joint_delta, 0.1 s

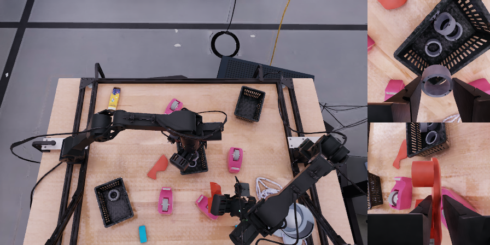R joints 42 113 88 -56 41 133, -183 -89 126, 42 53 -74, 5 -82 -57, 9. L joints 0 128 121 -75 6 -144, -26 -3 132, -11 -14 -98, 80 -60 0, 34. Camera -302 61 1060, 40 -3 -92, -1 -100 3

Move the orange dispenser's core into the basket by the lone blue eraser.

R500500500500500500491 L500498462536500501466
